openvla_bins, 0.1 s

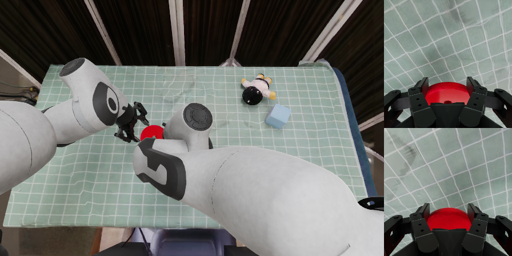R -92 54 757, -32 24 91, -40 84 -37, 60. L -186 11 759, 29 47 84, 41 -85 34, 60. Camera 826, 0 -37 -93

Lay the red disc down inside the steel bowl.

137 133 126 128 124 124 179 137 134 125 127 127 122 179
